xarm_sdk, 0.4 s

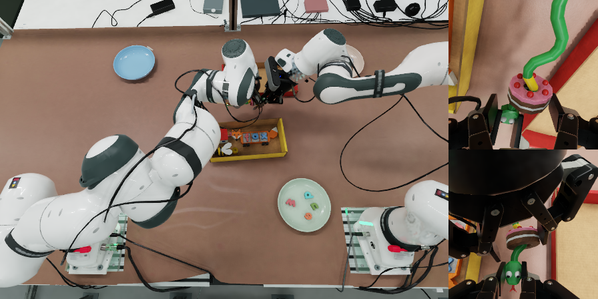R 499 -126 93, -5 47 -88, 99 10 0, 23. L 503 -89 90, 12 -27 -96, 90 44 -1, 62. Camera -12 26 938, 33 2 -94, -1 -100 -2
right.set_servo_cartesian([498.8, -125.7, 93.3, -179.8, -28.4, 95.7])
right.set_gripper_position(224)
left.set_servo_cartesian([502.8, -89.4, 90.1, -179.3, 16.9, 116.1])
left.set_gripper_position(595)

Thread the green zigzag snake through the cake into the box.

right.set_servo_cartesian([498.7, -126.9, 93.0, -179.6, -28.3, 95.5])
right.set_gripper_position(4)
left.set_servo_cartesian([507.1, -80.8, 87.0, -180.1, 16.2, 116.6])
left.set_gripper_position(597)
